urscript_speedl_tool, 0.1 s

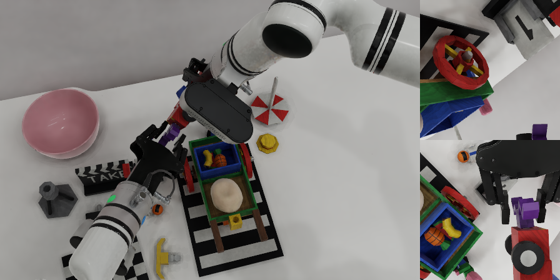R -16 602 410, -31 89 34, -79 -44 43, 30. L -66 632 338, 31 34 89, -79 -44 44, 30. Camera 804, 0 89 46, 100 0 0

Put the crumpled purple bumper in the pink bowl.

speedl(in_tool([0.000, 0.000, 0.000, 0.00, 0.00, 0.00]), a=5) # right
rq_move(255) # right
speedl(in_tool([-0.005, 0.006, 0.002, 0.00, 0.00, 0.00]), a=5) # left
rq_move(144) # left
